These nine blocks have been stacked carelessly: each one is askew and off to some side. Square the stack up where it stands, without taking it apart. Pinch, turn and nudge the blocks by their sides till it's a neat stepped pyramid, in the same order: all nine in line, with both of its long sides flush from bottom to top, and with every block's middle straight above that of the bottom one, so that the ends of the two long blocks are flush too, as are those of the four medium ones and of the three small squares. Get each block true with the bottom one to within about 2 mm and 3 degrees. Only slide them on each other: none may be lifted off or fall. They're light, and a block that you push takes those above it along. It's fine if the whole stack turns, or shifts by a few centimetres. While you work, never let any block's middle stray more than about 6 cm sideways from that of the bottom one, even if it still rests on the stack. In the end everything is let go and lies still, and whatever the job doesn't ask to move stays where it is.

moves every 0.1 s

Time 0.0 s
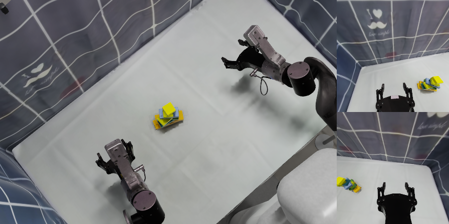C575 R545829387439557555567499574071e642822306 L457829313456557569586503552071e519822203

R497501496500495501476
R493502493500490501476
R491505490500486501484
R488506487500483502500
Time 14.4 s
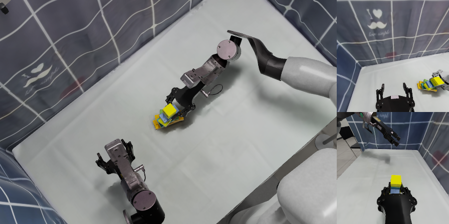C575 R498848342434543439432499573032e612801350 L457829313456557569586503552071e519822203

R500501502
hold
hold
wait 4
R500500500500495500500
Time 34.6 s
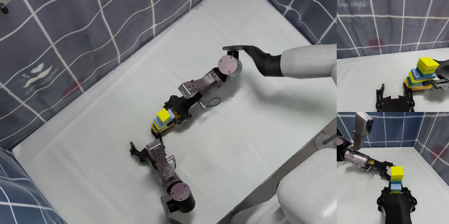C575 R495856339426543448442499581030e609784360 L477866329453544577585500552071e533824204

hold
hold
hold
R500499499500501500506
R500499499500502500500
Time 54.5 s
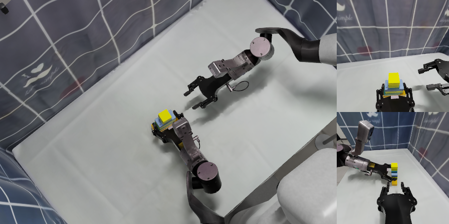C575 R514841350422542453448499585042e632775364 L495855341452543577585500553070e531826211

L499505501
L499501501500500500490
L499500501501500500490
L499500501501500500493
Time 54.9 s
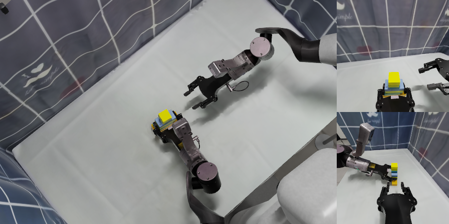C575 R514841350422542453448499585042e632775364 L495855342452543577585500553061e531826211

hold
hold
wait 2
L497499500
L494499499
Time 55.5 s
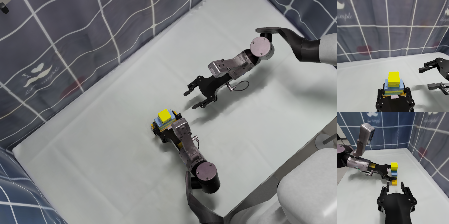C575 R514841350422542453448499585042e632775364 L494856342453543577585500553061e530826211

L494500498e492499498
L495499498e492499498
L498498499
hold
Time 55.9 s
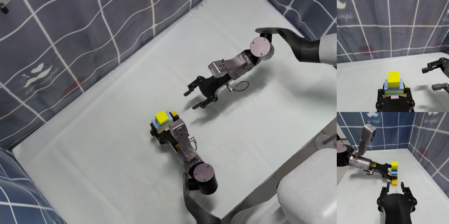C575 R514841350422542453448499585042e632775364 L493856341452543577585500553061e528826211

hold
hold
hold
hold
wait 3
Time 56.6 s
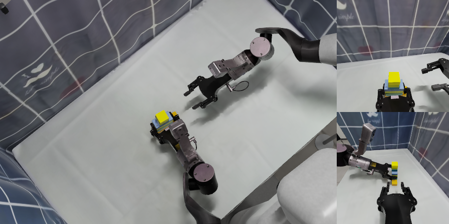C575 R514841350422542453448499585042e632775364 L493856341452543577585500553061e528826211

L500505500500500500510
L501509499499500500510
L501512499499500500507
L501509499
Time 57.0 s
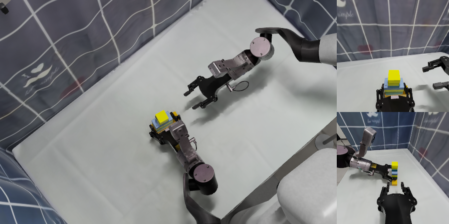C575 R514841350422542453448499585042e632775364 L493858341452543577585499553070e528826211

L501506499499500500490
L501503500499500500490
L500502500499500500493
hold
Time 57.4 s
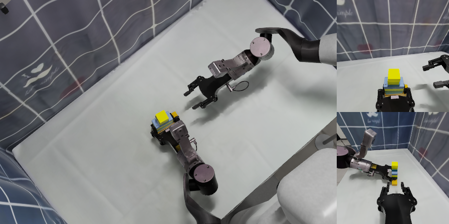C575 R514841350422542453448499585042e632775364 L493859341452543577585500553061e528826211

hold
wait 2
L502500501
L504500502
L505500503
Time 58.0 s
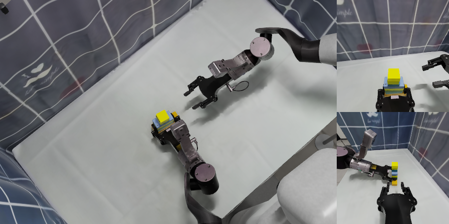C575 R514841350422542453448499585042e632775364 L494859341452544576585500553061e529826211

L506500503
L505500503
L504500503
L502500501
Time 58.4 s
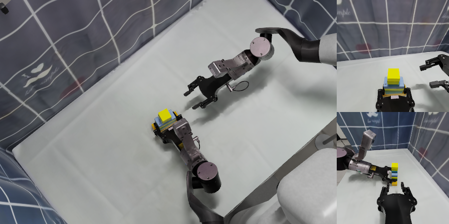C575 R514841350422542453448499585042e632775364 L495859342452544576585500553061e529826212

hold
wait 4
L501500500501500500494
L500500500500500500494
L500501500500500500495
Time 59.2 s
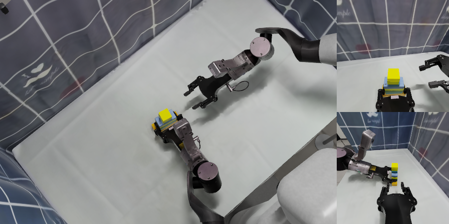C575 R514841350422542453448499585042e632775364 L495859342452543577585500553060e530826212

hold
hold
L500501500500500500506
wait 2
L500500500500498500500
hold
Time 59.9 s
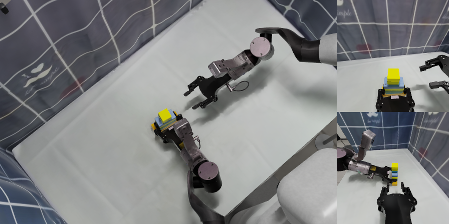C575 R514841350422542453448499585042e632775364 L495859342451543576584500554060e530826212

hold
hold
hold
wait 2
L501500500500500500514
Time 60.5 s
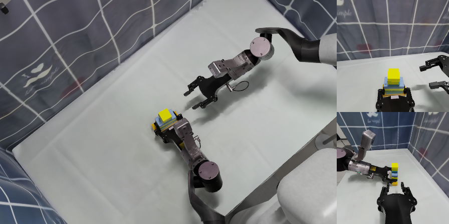C575 R514841350422542453448499585042e632775364 L495859342451543576584500554061e530826213

L501500500500500500511
L500500500500500500508
hold
hold
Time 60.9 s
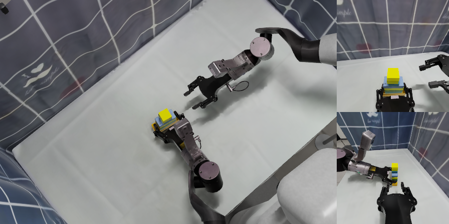C575 R514841350422542453448499585042e632775364 L496859342451543576584500554070e530826212

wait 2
L502499495500501500500
L506499489500502500500
L509496484
L512493482
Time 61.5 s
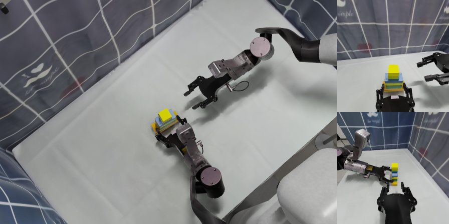C575 R514841350422542453448499585042e632775364 L498858338452543576585500553070e531825208

L509481487
L505471492
L500465501
L497467506
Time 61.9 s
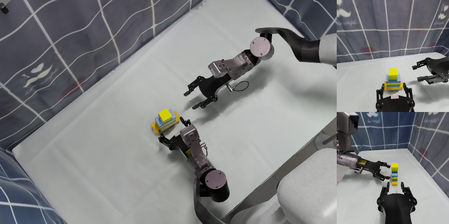C575 R514841350422542453448499585042e632775364 L500848335452544576585500553070e531825205

L494477510501500500478
L492488511502500500478
L493495510501500500485
L495497508
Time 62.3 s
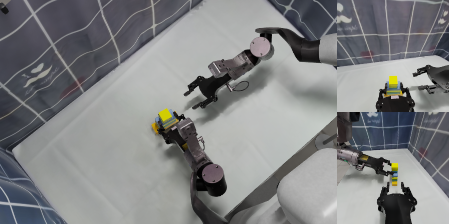C575 R514841350422542453448499585042e632775364 L497843339452543577585500553049e531825209

L497498506
L497499506
L496500507
L495500507
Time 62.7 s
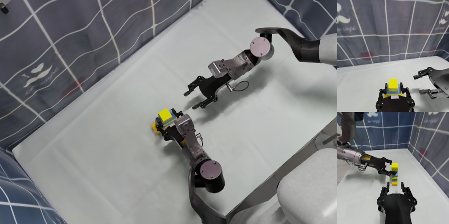C575 R514841350422542453448499585042e632775364 L496843341452543577585500553049e530826212

L496500505
L498500503500500500482
L500500501500500500482e495500501
L500500501500500500488
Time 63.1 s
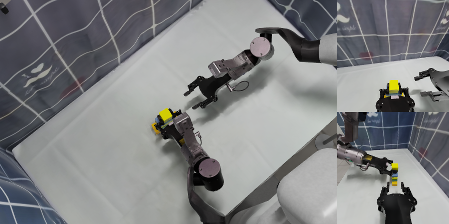C575 R514841350422542453448499585042e632775364 L495844342452543577585500553032e529826213

L500499501
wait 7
L499500500
hold
hold
hold
hold
hold
L499500500500500500520
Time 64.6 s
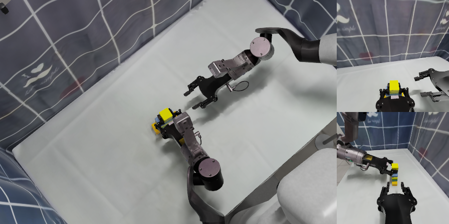C575 R514841350422542453448499585042e632775364 L495843342452543577585500553034e528826213

L499500500500500500520
L500500500500500500513
hold
hold
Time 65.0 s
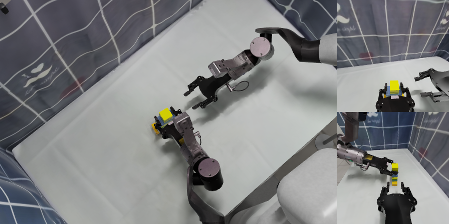C575 R514841350422542453448499585042e632775364 L495843342452543577585500553050e528826212

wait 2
L505500491
L511499483
L515499477
L516498477
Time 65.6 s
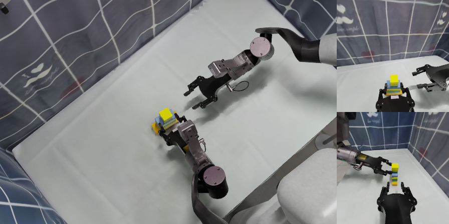C575 R514841350422542453448499585042e632775364 L499843336452543577585500553050e530825207

L514499479
L510499485
L508499488
L507498489
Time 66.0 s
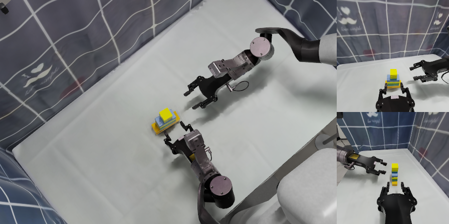C575 R514841350422542453448499585042e632775364 L503842330452543577585500553050e531823200

L506498491
L505498492
L505498493
L505498493
